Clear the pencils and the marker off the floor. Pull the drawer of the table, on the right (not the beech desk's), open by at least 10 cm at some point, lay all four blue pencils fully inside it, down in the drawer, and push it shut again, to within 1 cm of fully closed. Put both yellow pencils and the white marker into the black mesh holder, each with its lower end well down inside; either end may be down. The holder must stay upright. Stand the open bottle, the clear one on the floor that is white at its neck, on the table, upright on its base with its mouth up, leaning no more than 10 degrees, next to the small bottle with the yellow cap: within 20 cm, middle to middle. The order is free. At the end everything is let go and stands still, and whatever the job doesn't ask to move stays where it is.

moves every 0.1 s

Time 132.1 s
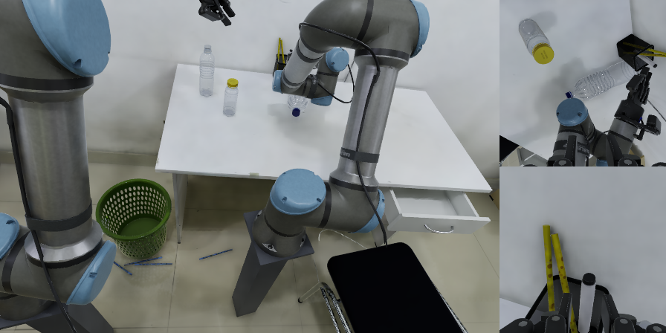C549 R572656541474546585595499530030 L502600475564575518527457586029

R503492490500500500492
R503488491500500500492
R502486495
R501485497
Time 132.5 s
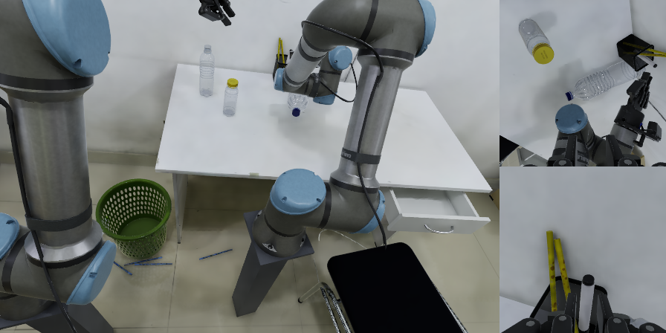C549 R573652538474546585595499530022 L502600475564575518527457586029

R501486497
R501491498
R501496499
hold
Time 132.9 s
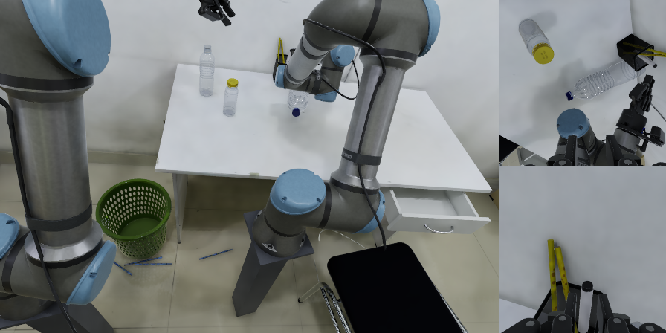C549 R573649538474546585595499530022 L502600475564575518527457586029

hold
L489511504498500501500
L459540512494499504500
L418580518488499507500
L384612514482500509500
